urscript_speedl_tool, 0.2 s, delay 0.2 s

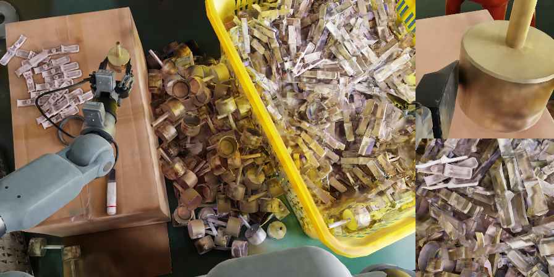R 445 913 397, -44 57 69, 83 -2 55, 101. L -233 1034 509, 9 31 95, 100 1 -9, 57. Camera 1105, 0 96 28, 100 0 0

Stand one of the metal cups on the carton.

speedl(in_tool([0.000, 0.000, 0.000, 0.00, 0.00, 0.00]), a=5) # right
rq_move(0) # right
speedl(in_tool([-0.004, 0.004, 0.001, 0.00, 0.00, 0.00]), a=5) # left
rq_move(214) # left
